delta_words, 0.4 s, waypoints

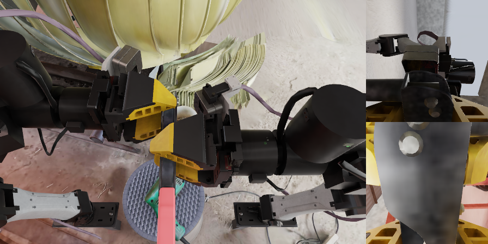R -20 257 103, -100 2 0, 2 100 -1, 35. L -16 256 164, 100 4 1, 4 -100 2, 34. Camera 835, 2 87 50, 100 -2 0

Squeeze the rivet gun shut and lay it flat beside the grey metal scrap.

R right 4 up 2 away 1 tipaway 0 close 35 L left 2 up 2 near 2 tipright 1 open 26
